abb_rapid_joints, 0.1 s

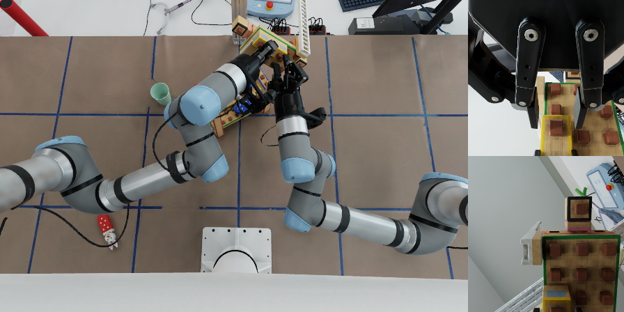R joints 24 -59 114 -52 29 166, 565 -122 443, 99 10 -7, -11 56 -82, 37. L joints -36 -145 -99 -124 -77 79, 595 -90 460, 73 -55 -41, -8 53 -84, 32. Camera 143 -10 1103, 24 2 -97, 1 -100 -2
T_ROB_R: MoveAbsJ [24.3,-58.8,113.6,-51.7,28.8,165.9], vmax, fine, tool0;
T_ROB_R: g_MoveTo 37.5;
T_ROB_L: MoveAbsJ [-36.5,-144.7,-98.8,-123.8,-76.9,79.4], vmax, fine, tool0;
T_ROB_L: g_MoveTo 31.7;

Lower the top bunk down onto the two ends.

T_ROB_R: MoveAbsJ [26.5,-57.6,111.4,-51.6,31.1,166.4], vmax, fine, tool0;
T_ROB_R: g_MoveTo 37.8;
T_ROB_L: g_MoveTo 0.0;
